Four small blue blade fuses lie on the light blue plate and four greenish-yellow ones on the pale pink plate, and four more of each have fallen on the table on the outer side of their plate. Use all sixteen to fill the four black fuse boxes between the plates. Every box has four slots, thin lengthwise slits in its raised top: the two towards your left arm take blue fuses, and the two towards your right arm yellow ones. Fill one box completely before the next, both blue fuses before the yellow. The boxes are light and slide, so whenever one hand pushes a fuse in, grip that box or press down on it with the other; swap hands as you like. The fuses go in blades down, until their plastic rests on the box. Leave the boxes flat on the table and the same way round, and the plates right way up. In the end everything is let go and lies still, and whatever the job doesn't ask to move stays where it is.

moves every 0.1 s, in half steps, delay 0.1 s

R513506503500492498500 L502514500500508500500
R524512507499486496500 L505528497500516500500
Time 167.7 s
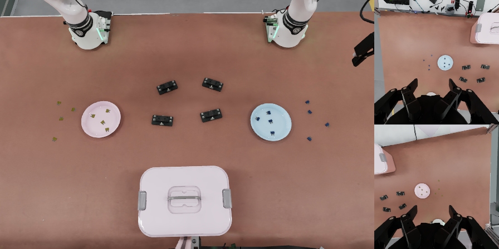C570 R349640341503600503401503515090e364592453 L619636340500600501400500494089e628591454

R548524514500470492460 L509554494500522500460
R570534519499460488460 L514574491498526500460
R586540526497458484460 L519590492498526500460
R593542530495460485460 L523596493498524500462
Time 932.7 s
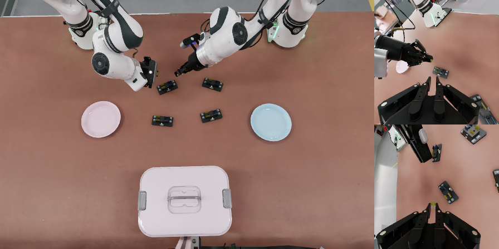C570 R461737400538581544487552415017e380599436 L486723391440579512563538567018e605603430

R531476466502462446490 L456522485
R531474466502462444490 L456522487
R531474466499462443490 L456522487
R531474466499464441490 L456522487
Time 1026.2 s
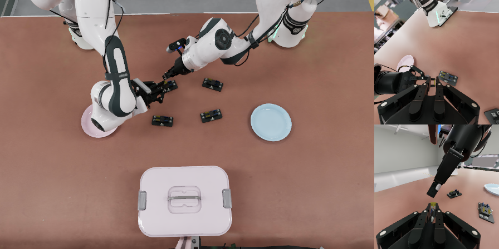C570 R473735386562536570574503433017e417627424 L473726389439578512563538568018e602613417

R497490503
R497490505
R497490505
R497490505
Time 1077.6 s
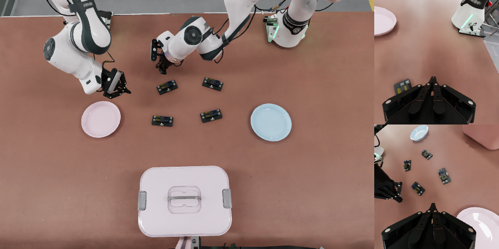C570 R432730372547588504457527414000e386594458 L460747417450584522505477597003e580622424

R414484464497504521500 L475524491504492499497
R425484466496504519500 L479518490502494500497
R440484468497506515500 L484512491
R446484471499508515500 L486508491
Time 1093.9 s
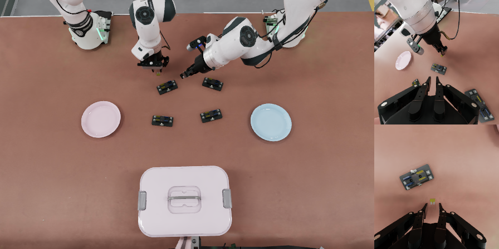C570 R459755417499600500400499501035e418621505 L492724390439578512562538569018e621610415

R505500497
R505500497
R503500497
hold
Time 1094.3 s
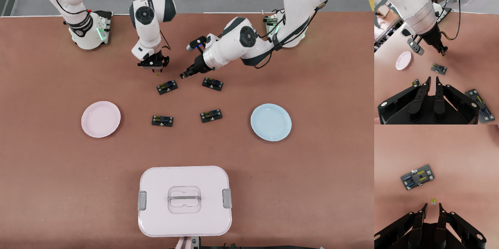C570 R459755417500600499400500501035e419622506 L492724390439578512562538569018e621610414

hold
hold
hold
R500510498
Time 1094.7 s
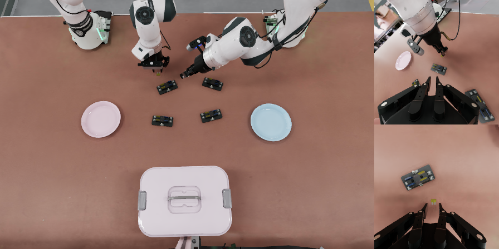C570 R459755417500600499400500500035e419622506 L492724390439578513562537569018e621610415

R502518498500502500500
R502520498
R502520498
R501518496
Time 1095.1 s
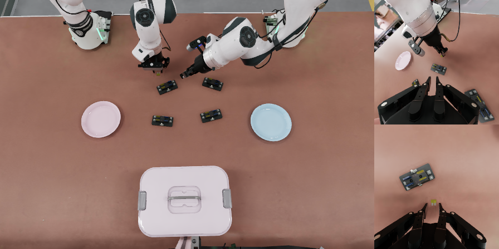C570 R459757417500600500400500501035e420623505 L492724390439578513562537569018e621610414

R502514498
R502512498
R503508495
R503506495
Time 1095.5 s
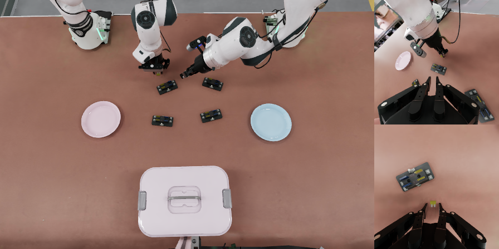C570 R459760417500600501400500501035e422625505 L492724390439578513562537569018e621610414

R503504495
R503502497
R503502497
R503502497
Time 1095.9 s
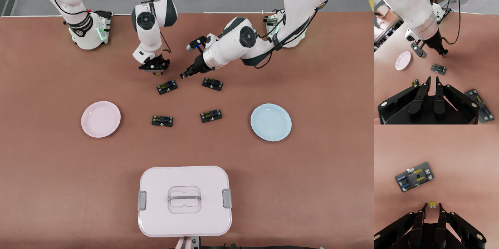C570 R459761417500600501400500501035e422625505 L492724390439578513562537569018e621610414

R503502497
R503502495
R503504495
R503504495
R503504495
R503504495
R503504495
R501504496
R500504498
hold
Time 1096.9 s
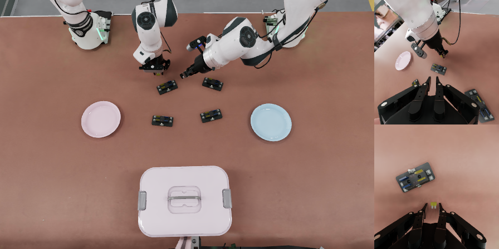C570 R460761416500600500400500501035e422625505 L492724390439578513562537569018e621610414

hold
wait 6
R498502500498500500465
R500500500498500500465
R498500500500500500466
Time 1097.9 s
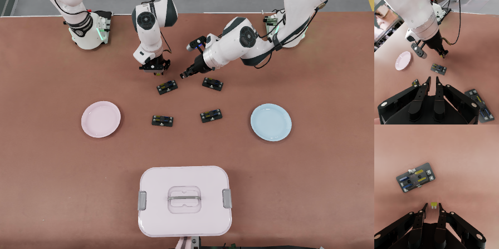C570 R460760416500600500400500501026e422625505 L492724390439578513562537569018e621610414

R497496505500500500483
R497496505500500500484
R497496505500500500484
R497492505
R499490504
R499482504503490497490
R499474504507480494490
R501464504511466487490 L500502500
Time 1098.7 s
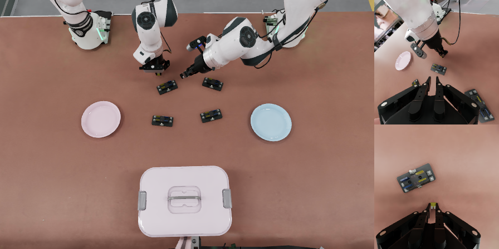C570 R460760416501600499400501497017e422625504 L492724390439578513562537569018e621610414

R501454504516458482490 L498502500
R500448510522454479490 L494502499
R500444516527454473490 L492502500
R501442522528454471490 L485502499
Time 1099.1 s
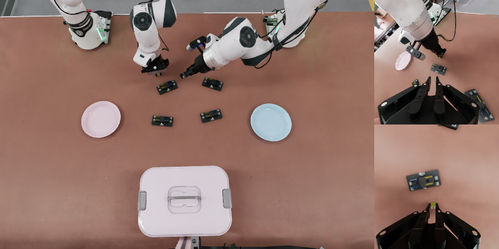C570 R460756412504600501403505477017e422623502 L492724390439578513562537569018e621610415

R499442525530452471490 L482504500
R497442523528452469490 L477504499
R495444522526452470490 L477506499
R492446518524450470490 L475508497
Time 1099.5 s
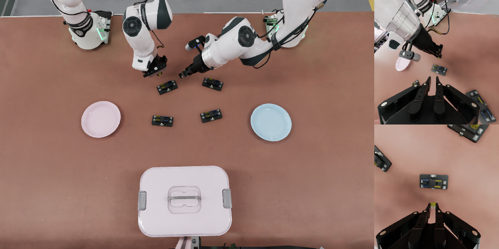C570 R462749410517598512415520452017e419615493 L490723390439578513563538568018e620610414

R489448517524450470490 L475508497
R493450514522450469490 L475508497
R496450509521450467490 L475508497
R501448504519450465490 L475508497
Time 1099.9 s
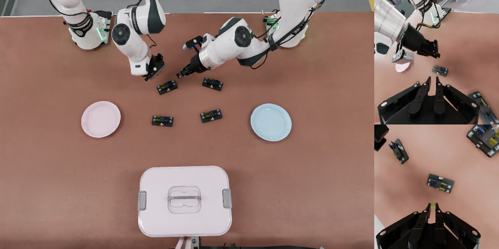C570 R461745408525594522433533434017e416609483 L488724390439578513563538567018e617610414

R504448499518450463490 L475508497
R507450494516452464490 L473506498
R508452492514452462490 L473506498
R508454490512452460490 L473506498
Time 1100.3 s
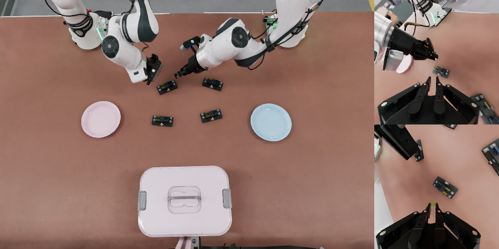C570 R462741404533588533456545422017e414606472 L485724390439578513564538567018e615611414

R508454488509452459490 L475508497
R509454486507454459490 L475508497
R511454483505456458490 L475508497
R512456481504456456490 L475508497
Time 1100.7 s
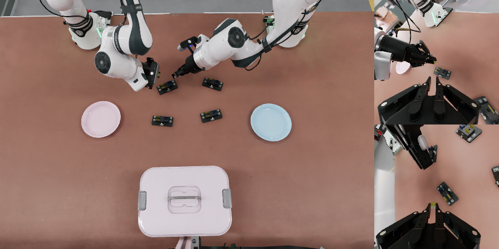C570 R463739400541581543484552416017e415607462 L483725390439578513563538567018e613612414

R511458477503458456490 L473506498
R512462473500460455490 L472506496
R513468466498462455490 L472506496
R514476464496462456490 L475508497
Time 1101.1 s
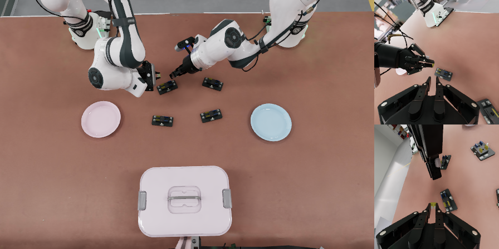C570 R464735396548571551514552416017e415609452 L480725390439578513563538567018e611613413

R516482462496464456490 L475508497
R518488461494464454490 L475508497
R517488459492466455490 L473508498
R520488461492468455490 L475506497
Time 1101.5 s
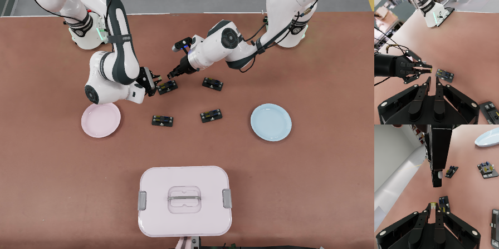C570 R466734392554562557536545418017e417614444 L478725390439578513563538567018e609614413

R521486465492472457490 L475506497
R519482473494478464490 L479506497
R520480479493480467490 L481506496
R521478485493480467490 L483506498
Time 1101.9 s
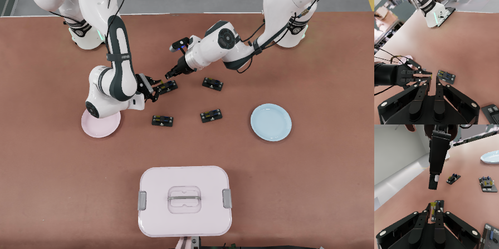C570 R468736387558553562554532422017e420621435 L476725390439578513563538567018e607615413

R522474489493480467490 L483506498
R521474493491478461490 L485506497
R520474496490478455490 L485506497
R516472497491482459490 L485506497
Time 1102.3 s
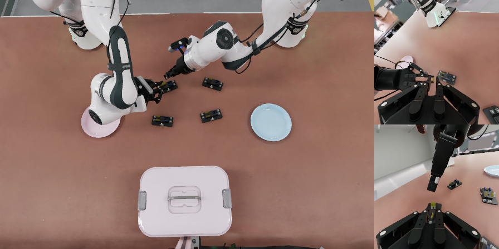C570 R471737387561544566567516428017e421626430 L474726390439578513563538567018e606615413

R511472495493484467490 L487506497
R507468494495490479490 L489506498
R507464494497494488490 L489506498
R509462494498496492490 L491504498
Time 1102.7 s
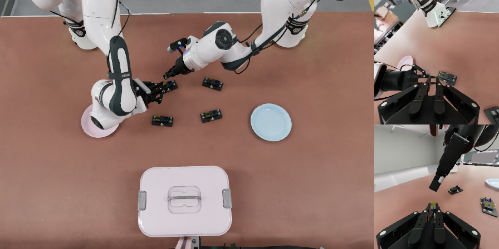C570 R471739387562538568572506431017e421630427 L474726390439578513563538567018e606615413

R507460494499496494490 L491504498
R507460494 L491504498
R505462495 L491504498
R505462495 L491504498
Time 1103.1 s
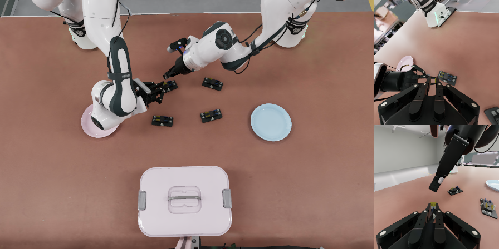C570 R472738387562538568573505431017e422630426 L474726390439578513563538567018e606615413

R503464495 L491504498
R503466495 L494504499
R499470496
R499470496
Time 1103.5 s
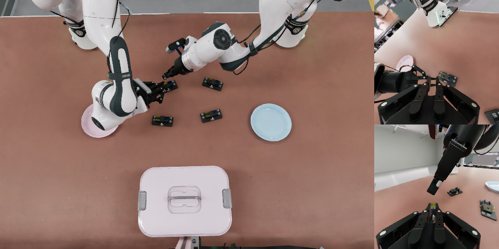C570 R472737387562537569573504432017e421630426 L472726390439578513563537568018e605616413

R499472496
R499472496
R499472496
R499472496
R499472496
R499474496
R498478498
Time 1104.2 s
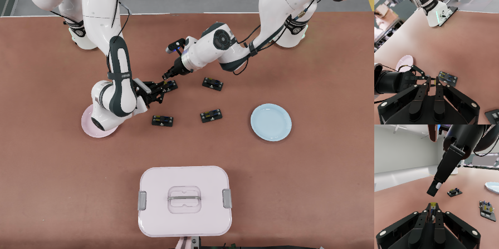C570 R472736386562537569573503432017e421630426 L472726390439578513563537569018e605616412

R498484502
R499490506
R500492508
R498494509
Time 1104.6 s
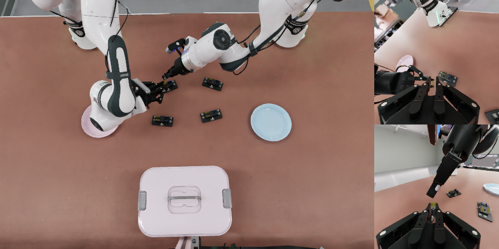C570 R472734385563537569573502432017e421629426 L472726390439578513563537569018e605616412

R498496509
R498496509
R498496509
R498496509
R498496509
R498496509
R498498509
R496500509
R495500507
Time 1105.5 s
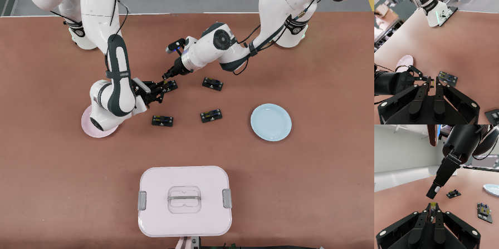C570 R473734386563536569574502432017e421629427 L472726390439578513563537569018e605616412

R495502505
R495502505
R495502505
R495502505
R495502505
R495502505
R495502503
hold
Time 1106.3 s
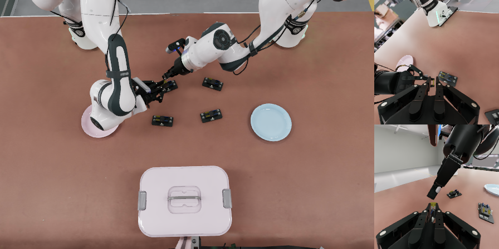C570 R472734386562536569574503432017e421629427 L472726390439578513563537569018e605616412

hold
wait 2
L499506496
L499510494
L496516493
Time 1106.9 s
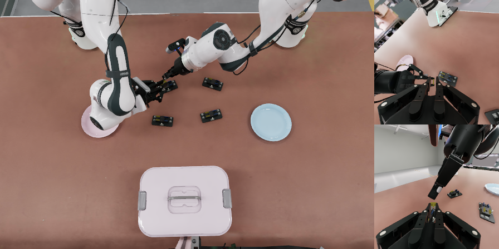C570 R472734386562537569574503432017e421628427 L473727390439579513563537569018e605616412

L494518493
L490520494
L487518495
L487514497
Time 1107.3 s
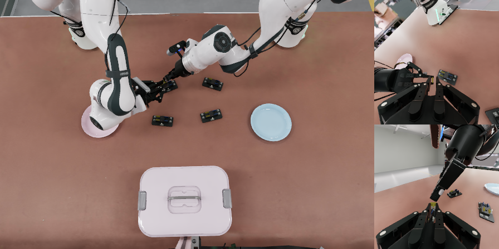C570 R472734386562537569573503432017e421628427 L473729388440579513563537569018e604617411

L485510499
L488506501
L490502500
L492502500
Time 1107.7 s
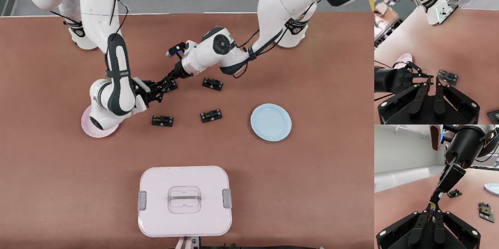C570 R472734386562537569573503432017e421628427 L473730388439579513562537569018e604618410

L492502500
L492502500
L492502500
L492502500
L492502500
L494502501
L494502501
hold
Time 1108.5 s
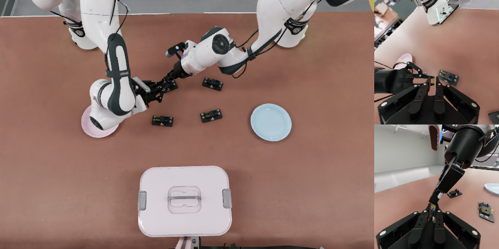C570 R472734386562537569573503432017e421628427 L472730388439578513562537569018e603619411

hold
hold
hold
hold
L500502498
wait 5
L500500500500500500482
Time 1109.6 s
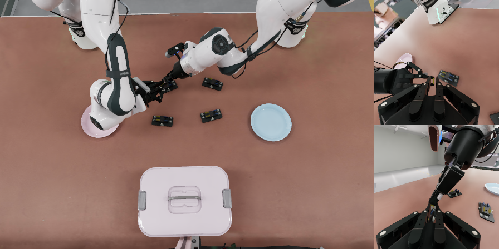C570 R472734386562537569573503432017e421628427 L471731388439578513562537569018e603619410

L500500500500500500482
L500500500500500500483
hold
hold
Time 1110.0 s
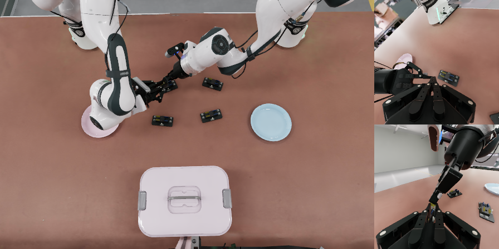C570 R472734386562537569573503432017e421628427 L471731388439578513562537569003e603619410

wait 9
R500500500500500500514
R500500500500500500513
R500500500500500500513
R500500500500500500505
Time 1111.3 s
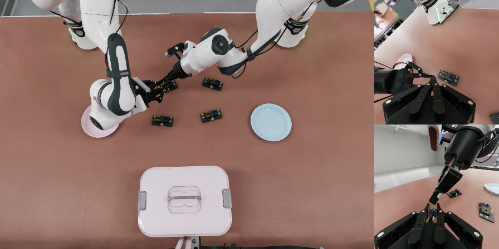C570 R472734386562537569573503432030e421628427 L471731388439578513562537569003e603619410

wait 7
R494504493 L502496502
R486508485 L502494502
R485508477501506506500 L515494503503498497498
R483508471503510512500 L526494505505496497498
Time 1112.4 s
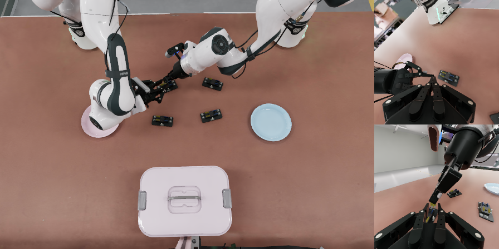C570 R471734385562538569573504432029e421628427 L471731388439578513562537569003e603619410

R505514478503520522500 L549496508512490491498
R528518488505528530500 L572498512518486488497
R557520506505534532500 L597500521521484485498
R580516519504538528500 L615500528520482481497
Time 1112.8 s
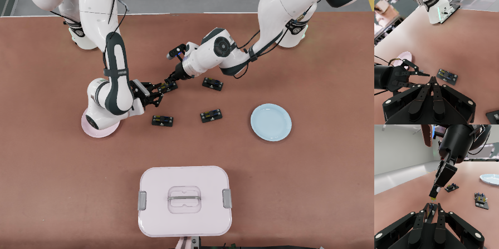C570 R472737382563545563564515425029e421627430 L476732387440579515560532573003e606618410

R573512523504532520500 L607500529516484482498
R571514523504534518471 L612502532515484482498
R568514520506536517471 L613504536515484482498
R562514513505536513472 L609506537515484482497
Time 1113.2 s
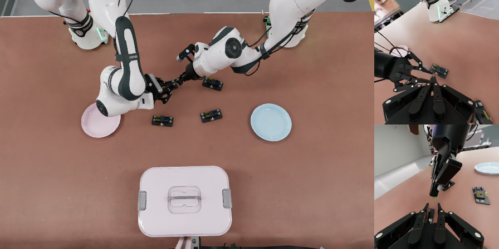C570 R483740387566553554550524416012e424623439 L488733389443580517556523579003e613614411

R567514516505536513489 L615512536514484480498
R571516517505538513500 L619516535514484480498
R567514516505534511500 L610516535512484481498
R570516519507536511500 L613520536514484480497
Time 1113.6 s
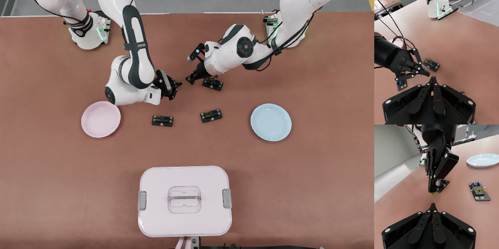C570 R492743390569558544533529410000e426621447 L500735392446582519552515584003e619611413

R574518520507538511500 L613526536514482480498
R567518516506536509500 L602524535512484481498
R574522518508538508500 L596532534512484479498
R574524518508540508500 L587534532514482478498
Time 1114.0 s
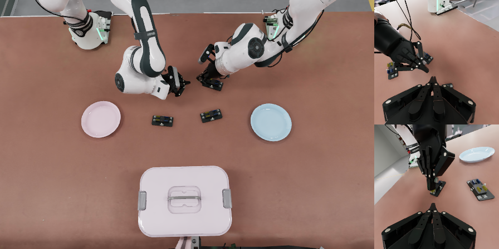C570 R501746393571562534515533407000e428621455 L512740395449583521547507588003e624609415

R565520514507536505500 L572530529512484481497
R558522512507536505500 L560530521512484481498
R550522505507534503500 L551530515510484481497
R545522500507532503500 L542528513510486481498
